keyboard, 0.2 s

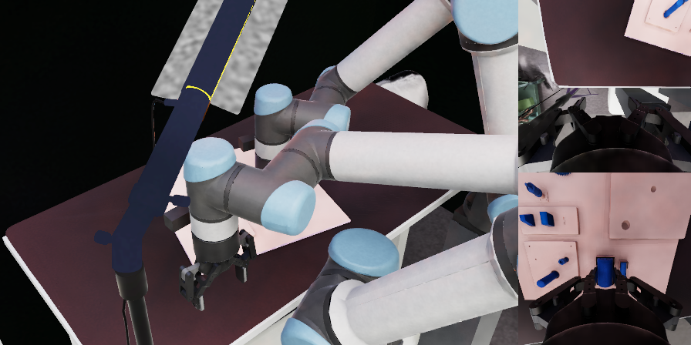R 24 882 1019, 0 100 0, 90 0 44, 30. L -71 775 667, 1 100 0, 75 -1 66, 85. Camera 925, 0 61 79, 100 1 0

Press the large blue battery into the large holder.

R> x30
